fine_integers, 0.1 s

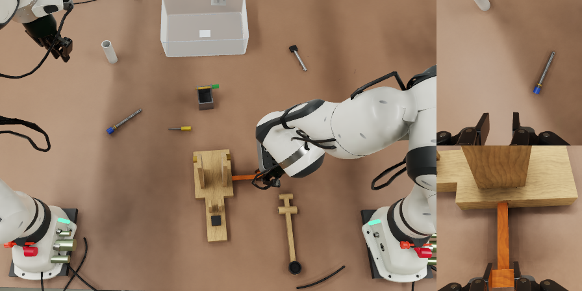R 176 -139 28, -2 46 -89, 100 6 0, 26. L 426 446 332, 0 -1 -100, -42 -91 0, 30. Camera -239 -15 1154, 42 1 -91, 0 -100 -1
17639,-13877,2754,-18928,-20055,-4642,2572,42623,44606,33205,30623,-6753,54,2992

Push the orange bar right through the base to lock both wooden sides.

17934,-13172,2624,-18630,-20212,-4703,9,42612,44593,33195,30619,-6750,50,2969
